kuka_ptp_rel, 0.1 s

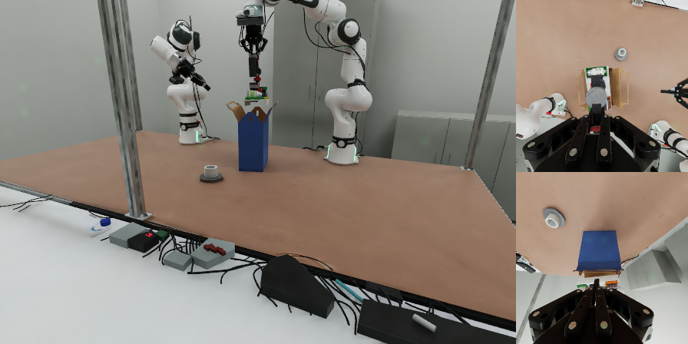R joints 28 -18 2 -132 57 115 78, 338 -120 403, -23 73 -64, -96 -30 0, 0. L joints -23 -6 -35 -84 0 77 -72, 259 109 544, 2 4 -100, 26 -96 -4, 19. Camera 1665 804 487, -85 -41 -32, -43 90 0

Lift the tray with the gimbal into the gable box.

R: GRIP(0.1)
L: PTP_REL {A1 -0.08, A2 0.11, A3 0.12, A4 0.10, A5 -0.12, A6 -0.02, A7 -0.01}
L: GRIP(0.1)
